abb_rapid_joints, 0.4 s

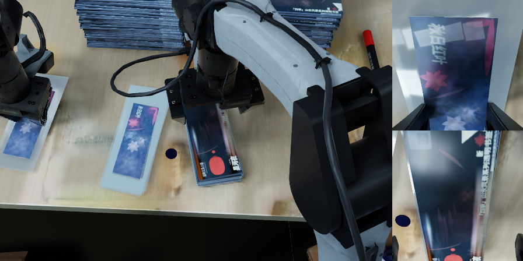R joints 26 122 100 -70 0 13, 364 -52 78, -1 -2 -100, 23 -97 2, 98. L joints 6 119 81 -54 0 14, 370 270 17, -2 -1 -100, -14 -99 1, 47. Camera -1 -7 714, 46 -3 -89, 3 -100 5
T_ROB_R: MoveAbsJ [26.3,121.8,100.4,-69.7,0.5,12.8], vmax, fine, tool0;
T_ROB_R: g_MoveTo 98.2;
T_ROB_L: MoveAbsJ [6.2,118.7,81.4,-53.9,0.0,14.1], vmax, fine, tool0;
T_ROB_L: g_MoveTo 47.1;

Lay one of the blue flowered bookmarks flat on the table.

T_ROB_R: MoveAbsJ [26.4,123.0,96.9,-64.5,0.5,12.8], vmax, fine, tool0;
T_ROB_L: g_MoveTo 41.4;
